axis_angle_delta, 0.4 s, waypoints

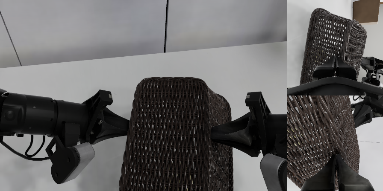R 273 -161 176, 46 75 -47, 32 35 88, 0. L 330 -17 153, 8 -86 -51, -5 -51 86, 0. Camera 5 11 613, 64 -12 -76, -18 -98 0

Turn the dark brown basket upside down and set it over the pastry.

right position: -0.7 -0.1 0.1; rotation: -0.43 -0.76 0.49 11.2
left position: -2.2 -1.9 2.0; rotation: -0.25 -0.65 -0.72 13.4
